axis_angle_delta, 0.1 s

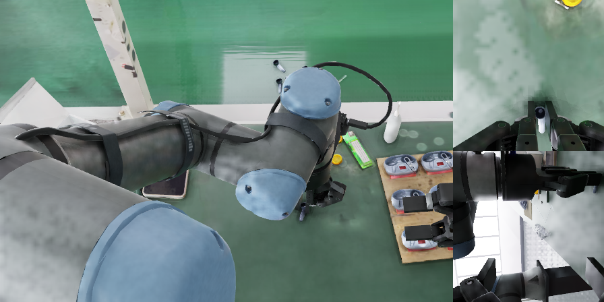R 347 -169 151, 2 98 -20, -1 -20 -98, 87. L 442 -37 15, 0 0 -100, -32 -95 0, 12. Camera -1 2 879, 54 10 -84, 5 -100 -9

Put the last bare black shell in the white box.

right position: 0.0 0.0 0.0; gripper: 8.8
left position: 0.0 0.0 0.2; rotation: 0.00 1.00 0.01 0.6; gripper: 0.0
